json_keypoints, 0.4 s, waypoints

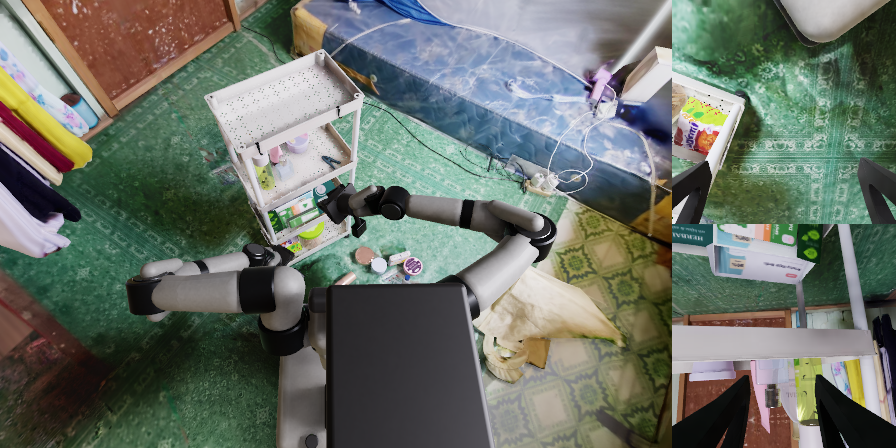R 366 74 612, 48 61 -63, -77 64 4, 40. L 245 241 358, 1 3 -100, -83 55 1, 89. Camera -161 43 1494, 46 0 -89, 0 -100 0
{"right": {"points": [308.7, 0.8, 687.9, 389.1, 55.0, 611.1, 342.9, 93.8, 613.8]}, "left": {"points": [244.2, 236.9, 478.1, 199.7, 270.8, 358.7, 290.8, 210.4, 357.7]}}

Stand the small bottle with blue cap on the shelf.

{"right": {"points": [314.3, -108.0, 568.0, 392.0, -60.0, 484.3, 348.5, -17.2, 491.0]}, "left": {"points": [244.2, 236.7, 478.4, 199.7, 270.6, 359.0, 290.7, 210.2, 357.9]}}
